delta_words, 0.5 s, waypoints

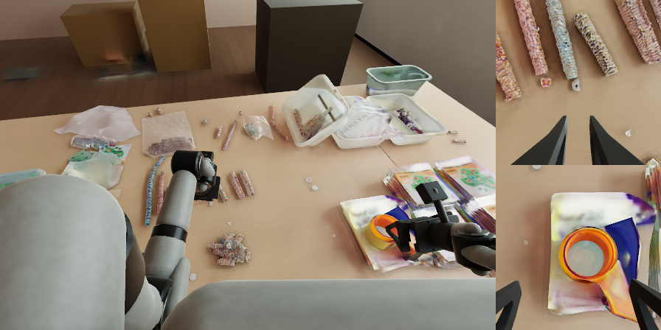R 388 532 308, -11 76 63, 98 -1 18, 89. L -126 618 469, 4 93 36, 100 -1 -9, 19. Base. Camera 706, 0 72 70, 100 0 0

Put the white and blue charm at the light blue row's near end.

R right 1 near 1 tipaway 0 L left 2 down 2 near 2 open 1 B500500500
